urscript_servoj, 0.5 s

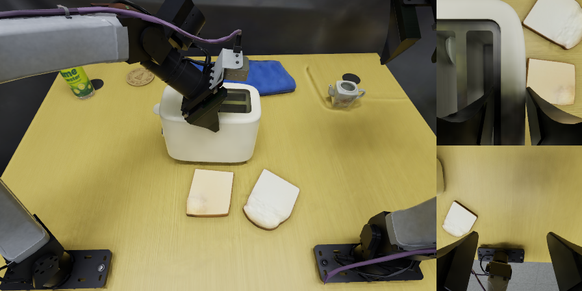R joints -10 86 110 -88 -6 -11, 275 -347 316, 44 3 -90, 4 -100 -2, 87. L joints -39 102 84 -43 36 43, 269 -12 162, -7 -70 -71, -100 5 5, 36. Camera -81 -9 557, 58 -1 -82, -2 -100 0
servoj([-0.1830, 1.5080, 1.9244, -1.5391, -0.1124, -0.1874]) # right
rq_move(0) # right
servoj([-0.6852, 1.7782, 1.4605, -0.7500, 0.6225, 0.7505]) # left
rq_move(151) # left

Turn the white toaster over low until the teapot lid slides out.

servoj([-0.6894, 1.7668, 1.4323, -0.6604, 0.6098, 0.7808]) # left
rq_move(120) # left
